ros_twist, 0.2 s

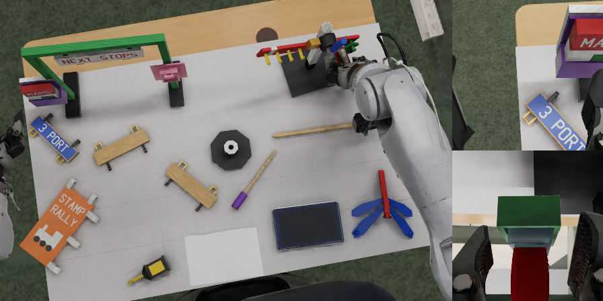R 554 -277 52, 51 5 -86, -10 100 0, 51. L 526 397 183, 89 -6 -45, -5 -100 2, 74. Camera 225 27 1186, 17 -3 -99, -17 -98 0

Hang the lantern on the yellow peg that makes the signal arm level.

right_twist: {linear: {x: -0.036, y: -0.005, z: 0.056}, angular: {x: 0.00, y: 0.00, z: 0.00}}
right_gripper: {position: 0.051}
left_twist: {linear: {x: 0.000, y: 0.000, z: 0.000}, angular: {x: 0.00, y: 0.00, z: 0.00}}
left_gripper: {position: 0.074}
